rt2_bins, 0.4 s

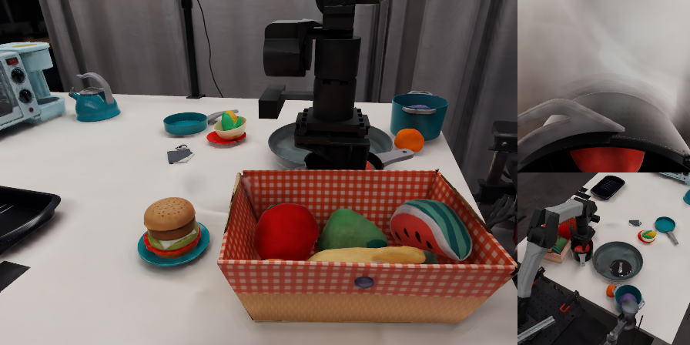R 429 64 65, 2 2 -100, 21 -98 -2, 36. Camera 379 531 318, 37 -80 -48, -92 -39 -5

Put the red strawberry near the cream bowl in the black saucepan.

0 128 127 128 128 127 128 255
